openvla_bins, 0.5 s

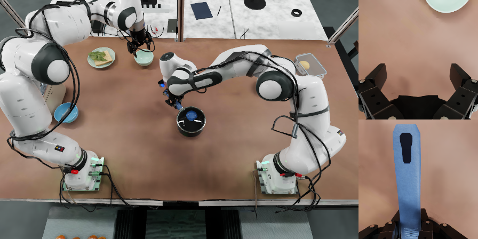R -13 -87 1132, 13 58 81, 76 -58 29, 30. L -216 -389 1078, 0 44 90, 76 -58 28, 89. Camera 1054, 1 -43 -90

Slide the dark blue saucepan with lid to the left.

129 128 128 128 128 129 0 128 128 128 128 128 128 255
